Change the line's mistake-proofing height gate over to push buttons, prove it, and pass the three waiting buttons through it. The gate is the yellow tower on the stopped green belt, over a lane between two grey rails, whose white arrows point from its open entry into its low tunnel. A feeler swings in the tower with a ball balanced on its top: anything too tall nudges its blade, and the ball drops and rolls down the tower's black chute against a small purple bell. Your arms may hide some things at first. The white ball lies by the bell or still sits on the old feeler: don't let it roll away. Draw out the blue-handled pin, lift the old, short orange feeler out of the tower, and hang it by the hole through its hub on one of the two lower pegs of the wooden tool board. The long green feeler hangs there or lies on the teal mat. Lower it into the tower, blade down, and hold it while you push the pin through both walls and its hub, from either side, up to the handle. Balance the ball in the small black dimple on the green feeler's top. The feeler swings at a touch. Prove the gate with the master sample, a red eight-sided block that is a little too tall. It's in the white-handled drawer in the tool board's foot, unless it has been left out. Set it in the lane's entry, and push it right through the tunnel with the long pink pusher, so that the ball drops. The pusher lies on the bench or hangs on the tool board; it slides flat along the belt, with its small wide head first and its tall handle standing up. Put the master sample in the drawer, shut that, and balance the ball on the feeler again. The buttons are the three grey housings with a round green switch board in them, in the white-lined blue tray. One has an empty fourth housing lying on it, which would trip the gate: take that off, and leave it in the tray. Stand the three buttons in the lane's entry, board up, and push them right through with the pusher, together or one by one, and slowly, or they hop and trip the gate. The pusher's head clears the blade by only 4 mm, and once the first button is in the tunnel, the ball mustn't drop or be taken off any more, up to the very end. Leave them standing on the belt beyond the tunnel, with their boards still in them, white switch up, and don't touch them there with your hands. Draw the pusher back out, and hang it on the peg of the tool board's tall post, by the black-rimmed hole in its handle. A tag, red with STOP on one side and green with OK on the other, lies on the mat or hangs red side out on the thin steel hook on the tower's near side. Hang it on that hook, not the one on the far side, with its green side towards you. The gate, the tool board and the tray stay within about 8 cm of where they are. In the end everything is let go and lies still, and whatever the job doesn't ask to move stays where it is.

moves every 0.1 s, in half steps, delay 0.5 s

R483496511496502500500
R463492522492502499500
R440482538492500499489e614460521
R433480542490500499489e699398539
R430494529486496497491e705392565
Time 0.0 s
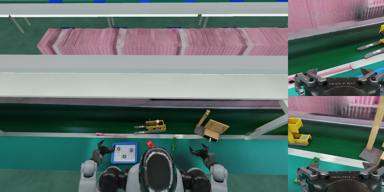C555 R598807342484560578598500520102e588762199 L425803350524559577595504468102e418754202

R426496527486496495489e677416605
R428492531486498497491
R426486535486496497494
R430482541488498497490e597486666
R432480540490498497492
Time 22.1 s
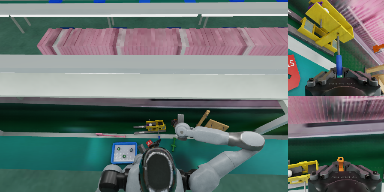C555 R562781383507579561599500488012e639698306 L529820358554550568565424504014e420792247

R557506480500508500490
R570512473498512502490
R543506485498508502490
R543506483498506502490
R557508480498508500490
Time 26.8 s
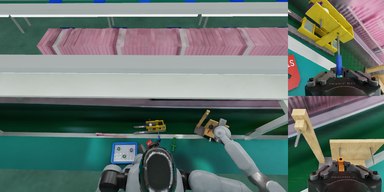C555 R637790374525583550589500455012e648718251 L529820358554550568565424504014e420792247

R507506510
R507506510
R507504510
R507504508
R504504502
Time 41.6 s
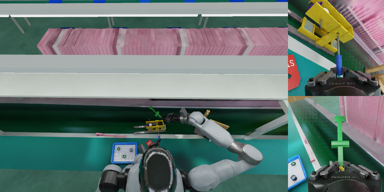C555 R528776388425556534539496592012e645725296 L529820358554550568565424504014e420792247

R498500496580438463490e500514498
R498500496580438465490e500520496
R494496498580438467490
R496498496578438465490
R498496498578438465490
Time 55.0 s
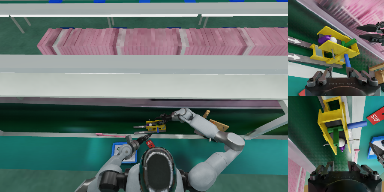C555 R516799391427567514480499402033e633732317 L504815369563552558571432484033e393776259

R486486499501506492500e491474519 L432514508507520514500e448418533
R490486503482528503500e495488512 L430512508507520514500e452412539
R498496502461552513500 L426514507507524516500
R500500502461550515500 L432514508505520514500
R498496502461550515500e498496504 L431512510505518514500
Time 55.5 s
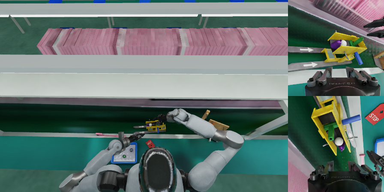C555 R512797390439576521470501405033e631731320 L488816370568555548573441466033e378758266

R500496506455558515500e498494504 L426510509507522514500e480438527
R502500506461552513500 L431510510507520514500e484444525
R502500506461552515500 L430512508505520514500
R500496506457558517500 L430512506505522514500
R503496508463552514500e500486504 L431512512507518512500
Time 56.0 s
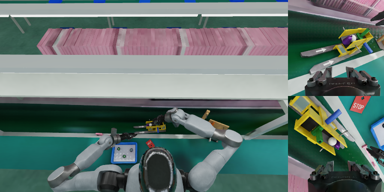C555 R511796389439577521435467431033e630730321 L472818371570560538570451448033e370742273

R501496508461552515500e498490504 L430512508507518512500
R504500506455558515500 L426512507507522514500
R502500506461552513500 L431508510507520514500
R500496506461552515500 L433508512505518512500
R500494504455558517500 L428510509505522512500
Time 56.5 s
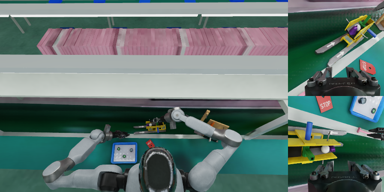C555 R511796389439576521421442480033e630730321 L457820373570565529564461433033e368733277

R502496506461552515500 L435508512507518512500
R500496506461552515500e496534494 L433510510507518512500
R500498504455558517500e493540492 L430510506507522512500
R496496504459552517500 L435508510507518512500
R500496504459552515500 L437508510507520512500
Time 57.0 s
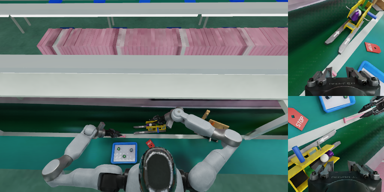C555 R512796389439577521436437544033e630732321 L440822373567572518552472419033e368733280

R498496506455560517500 L432510508507524512500
R498496506461552515500 L437510510505518510500
R498496504461552515500 L435508510507518512500
R500494506455560517500 L430510508507522514500
R498496504461552517500 L437508510507518512500
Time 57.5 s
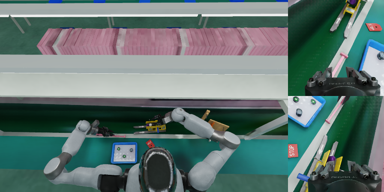C555 R512796389440577521476458587033e629738320 L424824375562578510537482409033e369735283

R517504509457558511500e514366525 L439508510507518510500
R519508509451564511500e505390520 L430510506507522512500
R516506507455558511500e501428512 L436508508505520510500
R514504507451564513500e500466504 L436508508505520512500e504492526
R508502505449566513500 L432510508507522512500e504488526
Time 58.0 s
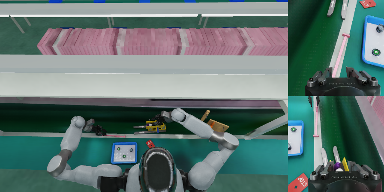C555 R509795389437575521530498595033e629734321 L406826377554584503518491402033e371739289

R504502504463548510500 L440508506505516512500
R500504504486526501500 L452506505505512508500
R498508504497516490500e487464519 L458508505505516508500
R492516501501518482500e472452534 L470506502502508506500
R496522502500522474500 L492502503e496480506
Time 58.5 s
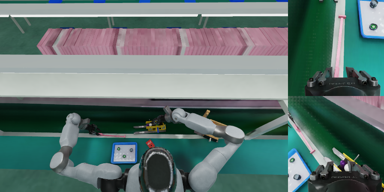C555 R512796389440577521570538561033e630719324 L391828378546589498500498400033e372740293

R496528496498524474500 Le494476504
R492526499500526474500 L496500498
R492528499500526474500
R490522499500522476500
R492514501499512484500
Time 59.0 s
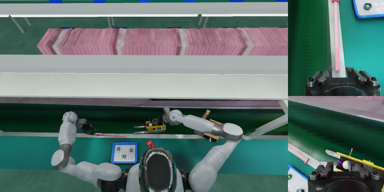C555 R512800391454584529585533540033e625716329 L383829379541591497491500400033e373739296

R494512504499510488500 Le496484504
R503512508501514486500 Le496480504
R496512502501512488500
R496512500499512490500
R500510502499508492500e479520511
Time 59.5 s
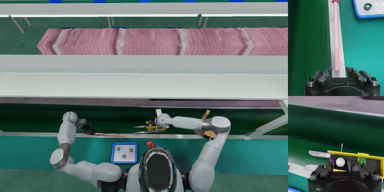C555 R511806390478591535596515522033e612714340 L383829379541591496491500400033e372736297

R498508502499506492500e479522511
R496508504499510492500
R492504505501510492500 Le498484504
R494502504 Le498484504
L498500496
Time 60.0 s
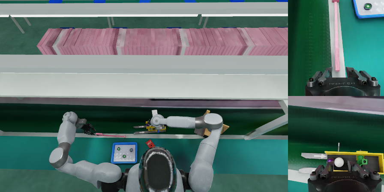C555 R512810391492593537599504511033e603715345 L382829379541591496491500400033e371734298

L500500498
hold
hold
hold
hold
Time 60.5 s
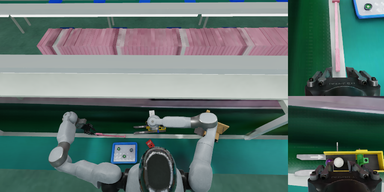C555 R511811391498593538600500506033e599717347 L382829379541591497492500400033e371732298

R500512498
R500524498
R500530498
R502526500
R500520500
R504514500
R506510502
R508508501
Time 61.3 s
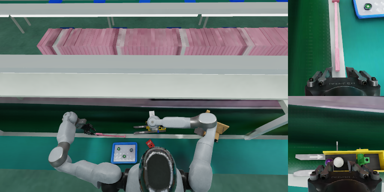C555 R511815391498593538600499506033e599719348 L383829379541591497491500400033e371732298

R506510500
R502512500
R502514502
R502510502
R500504502500498500495
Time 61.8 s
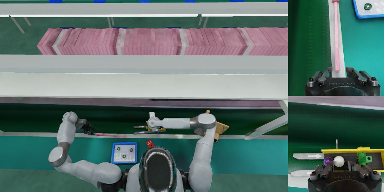C555 R512818391498593538600499506034e599721348 L383829379541591497491500400033e371732298

R498502500500498502495
R500500500500500500490
R502500500500500500490
R500500500500500500490
R500500500500500500490
